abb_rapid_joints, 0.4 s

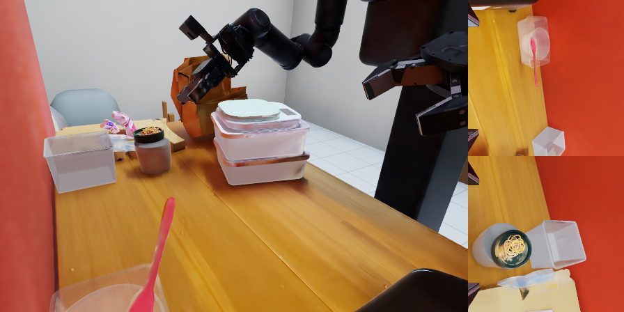R joints 11 -14 -7 -127 -50 62 -24, 442 -222 160, 75 16 -64, -2 -96 -27, 96. L joints 30 8 19 -158 12 71 -27, 342 239 250, 79 -32 -52, -30 -94 13, 99. Camera 659 462 341, -42 -81 -41, -89 46 2
T_ROB_R: MoveAbsJ [11.4,-14.3,-6.6,-127.2,-50.1,62.3,-23.9], vmax, fine, tool0;
T_ROB_R: g_MoveTo 96.4;
T_ROB_L: MoveAbsJ [29.6,8.3,19.3,-158.0,11.9,70.8,-27.2], vmax, fine, tool0;
T_ROB_L: g_MoveTo 98.9;

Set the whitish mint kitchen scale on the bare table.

T_ROB_R: MoveAbsJ [11.9,-3.0,-24.9,-129.4,-89.8,78.1,-51.8], vmax, fine, tool0;
T_ROB_R: g_MoveTo 84.6;
T_ROB_L: MoveAbsJ [30.3,3.8,3.2,-160.6,14.5,75.9,-16.1], vmax, fine, tool0;
T_ROB_L: g_MoveTo 89.0;
